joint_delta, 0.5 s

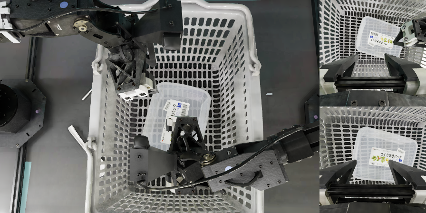R joints 21 14 -1 -24 65 26, -100 -3 160, 27 35 -90, 96 0 29, 66. L joints 8 -1 0 -10 69 4, 31 34 257, -10 -40 -91, -99 -8 15, 59. Camera -163 -14 793, 24 6 -97, 3 -100 -5

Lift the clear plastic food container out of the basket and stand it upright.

R516590427491561510500 L528615442439500564505
